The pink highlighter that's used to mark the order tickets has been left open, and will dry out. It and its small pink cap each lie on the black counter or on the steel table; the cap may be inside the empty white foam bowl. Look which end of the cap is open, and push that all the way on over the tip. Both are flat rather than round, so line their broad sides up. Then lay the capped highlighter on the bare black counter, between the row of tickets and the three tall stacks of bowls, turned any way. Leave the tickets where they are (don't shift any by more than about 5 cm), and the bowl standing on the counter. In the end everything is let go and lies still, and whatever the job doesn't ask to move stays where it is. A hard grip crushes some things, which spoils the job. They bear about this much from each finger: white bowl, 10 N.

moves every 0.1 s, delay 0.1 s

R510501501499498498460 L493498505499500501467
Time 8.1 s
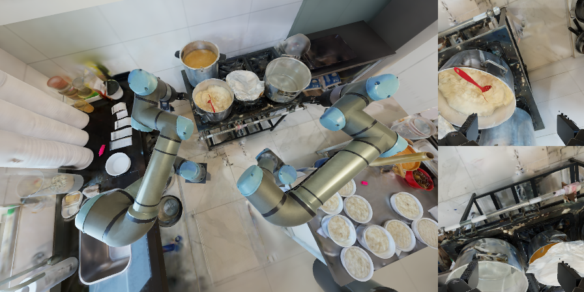C574 R621648356499588547400497503087 L439646362502587549400500504088

R520502502498497496460 L486497510498499503467
R540504503497494493460 L467494522495499506467
R552504503496492491476 L453493529494498508483
R568507501494488490492 L435495535492498508500
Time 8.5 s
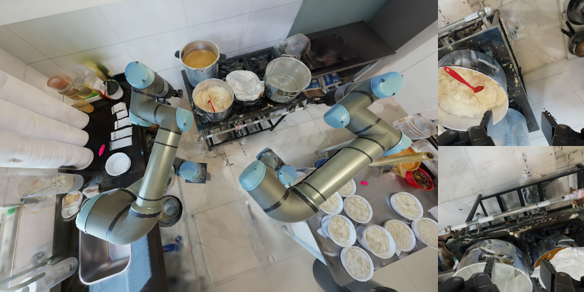C574 R630650357502589545400503498050 L432645367498589545400496503056

R575509498493487489500 L430498534491498508500
R579512493492486489500 L424503530490498507500
R578513490493486490500 L424505525491498506500
R577514484492486491500 L421510518491499504500
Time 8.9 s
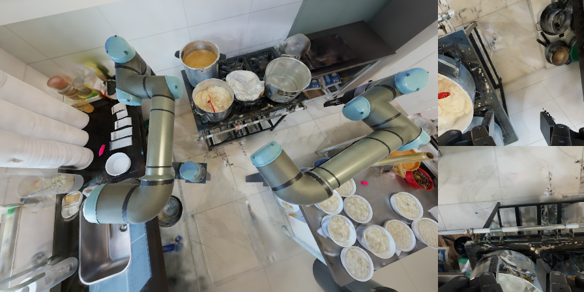C574 R656653356507592538403515481046 L406644378488593535401486502055

R577515481492486492500 L420511515491499503500
R575517475492486492500 L420515508492499502500
R574518473492486493500 L420516504492499501500
R571520468492486494500 L421519497493499500500
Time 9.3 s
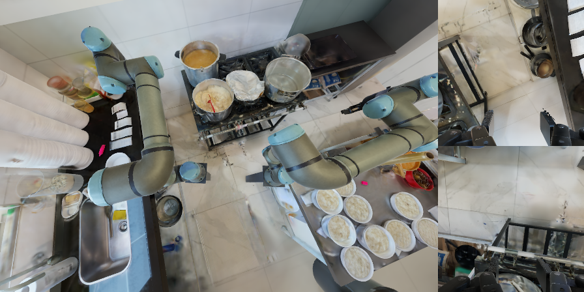C574 R684659348510595530410522462046 L377649383484596524402483502055

R570520466491486495500 L421520495493499500500
R566522461492486496500 L423523488494499499500
R565522458492486496500 L423524485494500499500
R561524454493486497500 L425525479494500498500
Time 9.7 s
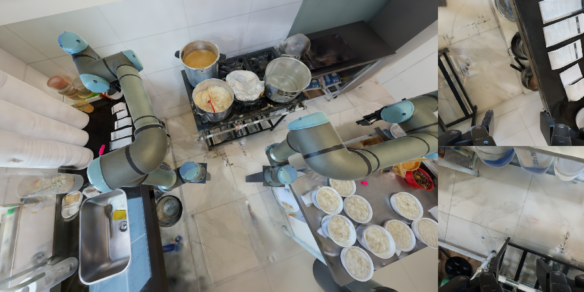C574 R709667335512597522420522444046 L348656380484597516401483503055

R560525452492485498500 L426526477494500498500
R556526449493485499500 L429527472495499497500
R555527447493485499500 L430528469495499497500
R550528444494486499500 L433530464496499497500
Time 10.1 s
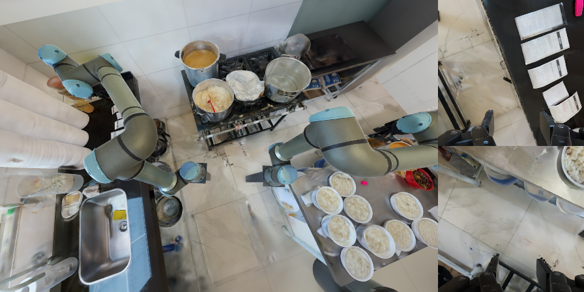C574 R730677318510598515433518428046 L322666371487599509401487503055

R548529442493486500500 L435530461496500497500
R543529439494486501500 L438532457497500497500
R541530438494486501500 L440532455497500497500
R537532437495486501500 L443535453497499497500
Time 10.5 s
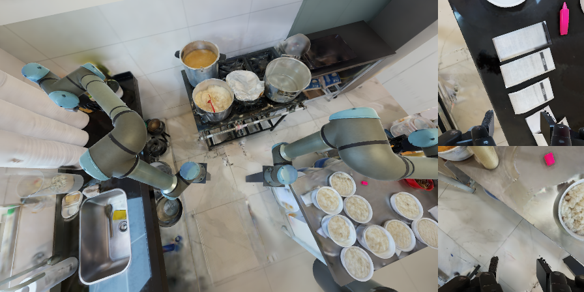C574 R747687296508599508447511416046 L298677357491599504401491504055

R536534437495486502500 L445535452498499497500
R533537436496486503500 L449540450498499496500
R531540437496487503500 L451542449498500496500
R528545440497488502500 L455546450498500496500
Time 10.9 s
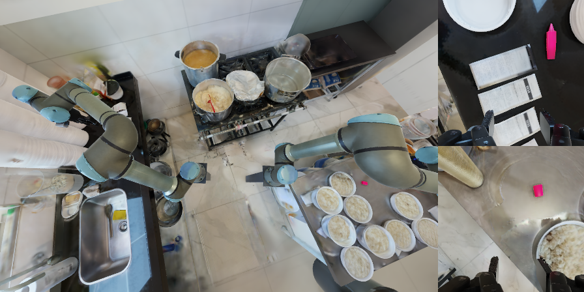C574 R760700273504600504462505407046 L279690339495600501400495503055

R527549443497489502500 L457549450499500497500
R526556451498490502500 L463556454500500497500
R526561457498491502500 L467561458
R524564473499495501500 L477565473500500498500
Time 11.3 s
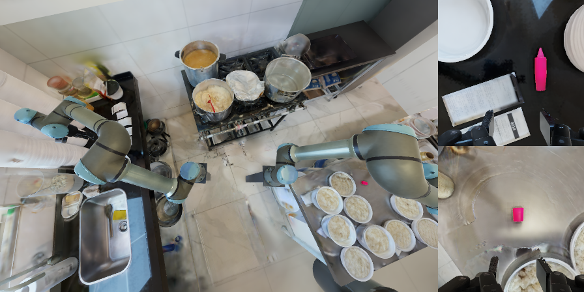C574 R770719254501600501476501403046 L264709321499600500400499503055

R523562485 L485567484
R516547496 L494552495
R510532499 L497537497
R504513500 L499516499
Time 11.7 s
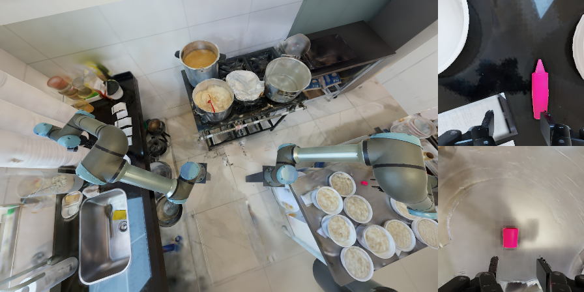C574 R777739248500600500478500402046 L259730316500600500400500503055

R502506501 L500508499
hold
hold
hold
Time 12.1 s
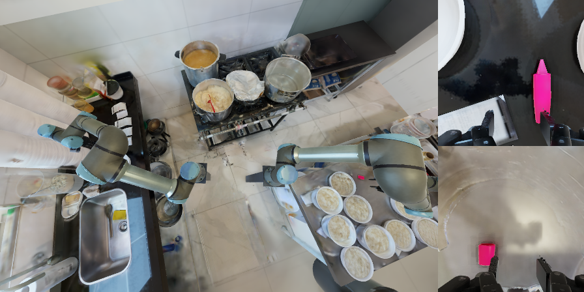C574 R777741248500600500478500402046 L259733316500600500400500503055

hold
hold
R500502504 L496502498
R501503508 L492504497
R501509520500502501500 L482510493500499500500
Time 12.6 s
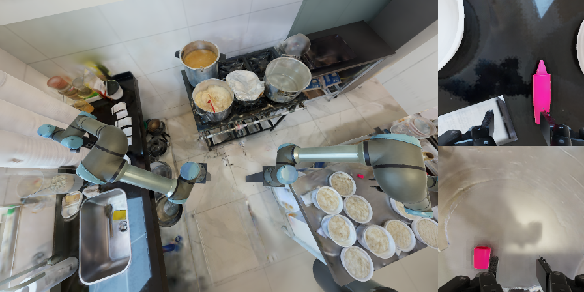C574 R778741249501600500478500402046 L258733315500600500400500503055

R501514529500504501500 L475515491
R501522532500505500500 L474525489
R501528528500504500500 L478531490500499500500
R499528517 L487529494
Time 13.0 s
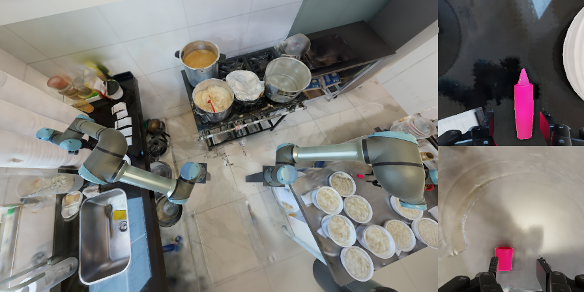C574 R778747259500600500474500403046 L250739312500600500400500502055

R499524509 L493523497
R499516502 L499515500
R499514501 L500514499
R499507500 L501508500
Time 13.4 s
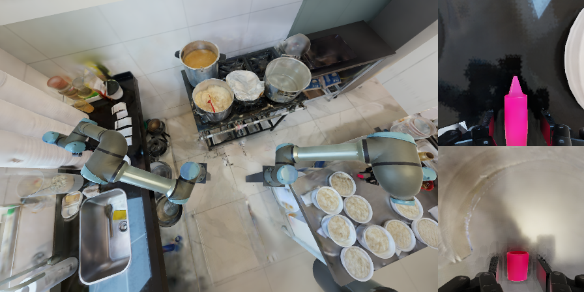C574 R778755262500600500473500404046 L247747311500600500400500501055

R499504500 L500504500
hold
hold
hold
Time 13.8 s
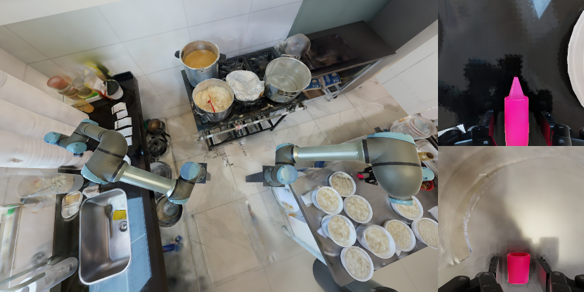C574 R778756262500600500473500404046 L247748311500600500400500501055

hold
R499500500500501500460 L500500500500500500460
R499500500500501500460 L500500500500500500460
R500500500500501500460 L500500500500500500460
R501498500500500499471 L500500500500500500461
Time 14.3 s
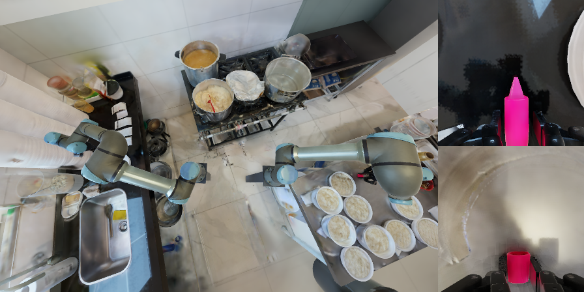C574 R778757262499600500472500404026 L247749311500600500400500501033

R501498500500500499475 L500500500500500500475
R500499500500500500475 L500500500500500500475
R500499500500500500475 L500500500500500500475
hold
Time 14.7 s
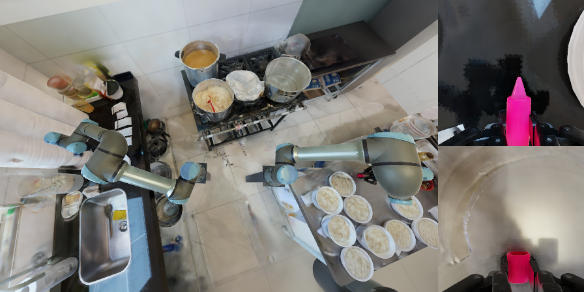C574 R778756262500600500472500404024 L247749311500600500400500501026

hold
hold
hold
R500489500 L501492500
R499478500 L501485500
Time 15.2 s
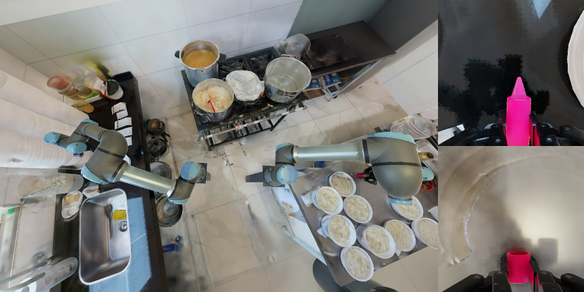C574 R778756262500600500472500404024 L247749311500600500400500501026

R497455506 L504463501
R495439512 L505446503500500499490
R489430532500499497490 L524438512500500495490
R485433547501498496490 L539442521501501491490
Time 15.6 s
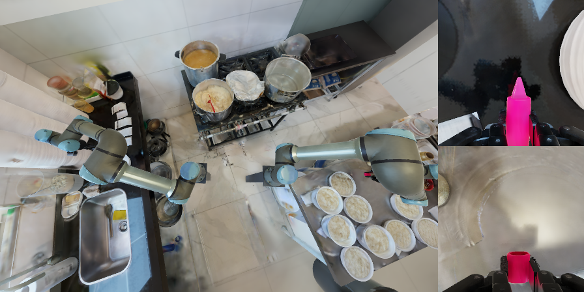C574 R776740265500600500472500404025 L249736311502600500400502501026

R477442564501497494490 L558454530501501487490
R475449569502498495490 L563464532501501485490
R469457574502498494490 L569473533500500483490
R467460574503498494490 L571477531500500483490
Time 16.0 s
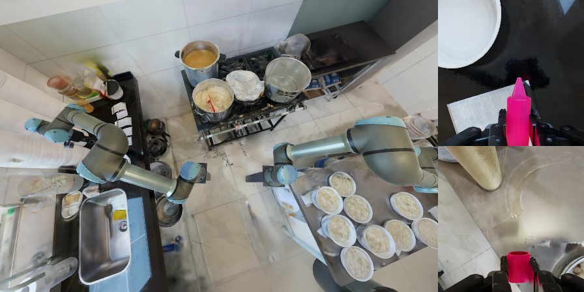C574 R768718287507600502475503403025 L269720321519598500402519502026

R461465574503497494490 L572480529499499482490
R459468574504497494490 L573480528498499482490
R453472573504496494490 L574480526497498482490
R451473571505497494490 L575480525496499482490
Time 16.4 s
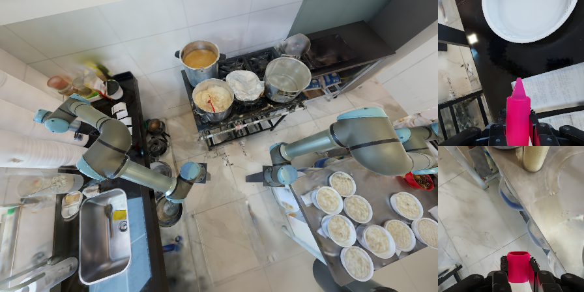C574 R754706314514599506479509403025 L296713332541591499409541500026

R445475569506496495490 L575478522496498482490
R443476567506497495490 L575477520495498482490
R439479564506496495490 L575474516494497482490
R439480563507496495490 L575472515493498482490
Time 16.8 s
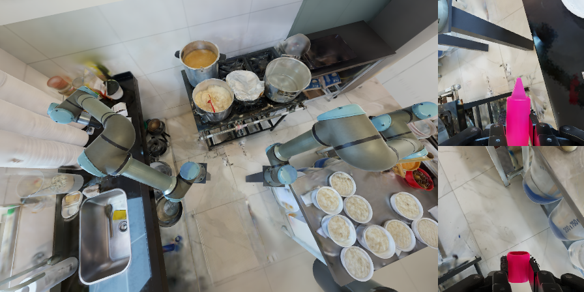C574 R734696339521597514484517403024 L323705340561579496421561495026

R437482562508495496490 L573469513492497482490
R436482563509496496490 L573468512491497482490
R434484562509495496490 L572466510489496482490
R434485561510495496490 L572464509489497482490
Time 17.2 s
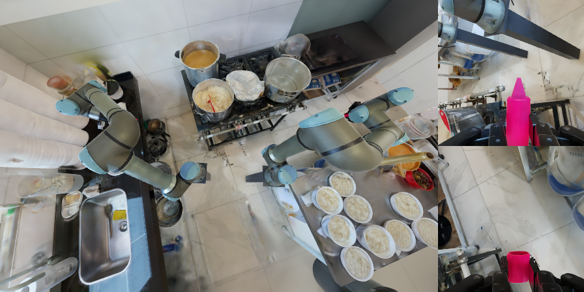C574 R711690361525594525490528404024 L350694344578562491437576485026

R433486560511494497490 L571462507488496483490
R432486559512495498490 L571461505487497484490
R430486557512494499490 L571461502486496485490
R428487556512494499490 L571461501486497485490
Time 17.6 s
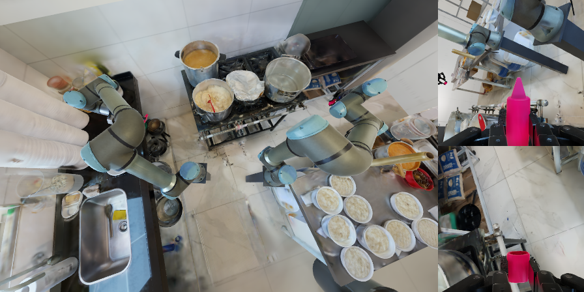C574 R687684383526588539498541409024 L376681347590542486456584470026

R426487553512493500490 L571464497486496487490
R425487551512493501490 L571466494486497488490
R423486547512492502490 L561478489490498492490
R421486546513492503490 L550488487494499495490
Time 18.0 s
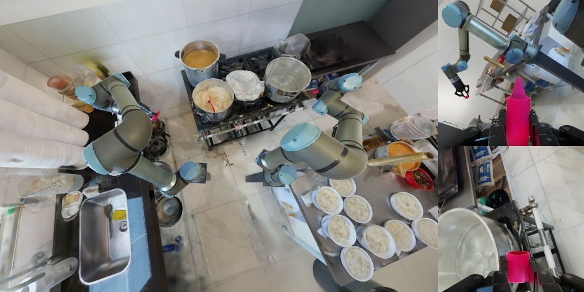C574 R660679402522581554505555416024 L402668345596524485472584453026

R419488541513492504490 L533498487
R417488539512492505490 L525500489
R416488534512491505490 L512501494
R415488531512491506490 L505501498
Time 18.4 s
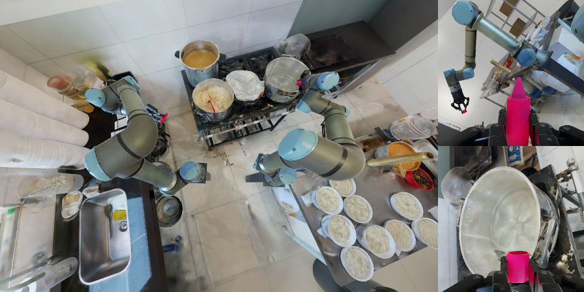C574 R631674417512572569510568427024 L414667341597521485474583450026

R413488526512491507490 L500500500
R412489522510491508490
R410489517510490508490
R410489514510490508490
